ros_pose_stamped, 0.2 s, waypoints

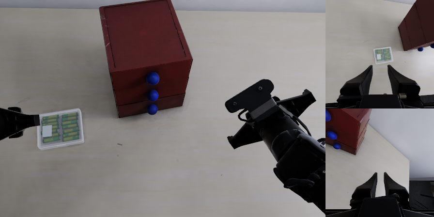R 293 -234 215, 75 -5 -66, 39 -77 50, 16. L 246 257 182, 46 -7 -89, 9 -99 13, 39. Camera 14 -19 722, 46 -3 -89, 3 -100 5
right_pose: {position: {x: 0.2930, y: -0.2339, z: 0.2152}, orientation: {x: 0.860, y: 0.300, z: 0.380, w: 0.160}}
right_gripper: {position: 0.0159}
left_pose: {position: {x: 0.2458, y: 0.2573, z: 0.1823}, orientation: {x: 0.969, y: 0.058, z: 0.234, w: 0.051}}
left_gripper: {position: 0.0392}

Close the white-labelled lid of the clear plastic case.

right_pose: {position: {x: 0.2935, y: -0.2338, z: 0.2155}, orientation: {x: 0.860, y: 0.299, z: 0.381, w: 0.159}}
right_gripper: {position: 0.0157}
left_pose: {position: {x: 0.2496, y: 0.2566, z: 0.1873}, orientation: {x: 0.966, y: 0.058, z: 0.247, w: 0.053}}
left_gripper: {position: 0.0400}
